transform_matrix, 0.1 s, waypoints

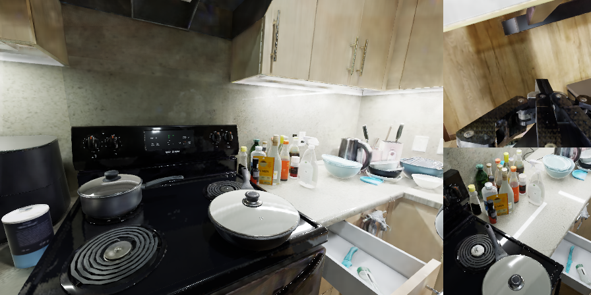R 216 -254 -134, -17 1 -99, 27 96 -4, 0. Camera 165 467 365, 89 -42 -20, -42 -91 2
matrix: -0.949 0.268 -0.167 0.216 0.270 0.963 0.008 -0.254 0.163 -0.038 -0.986 -0.134; gripper: 0.000

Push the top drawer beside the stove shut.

matrix: -0.952 0.271 -0.142 0.222 0.274 0.962 -0.001 -0.258 0.137 -0.040 -0.990 -0.135
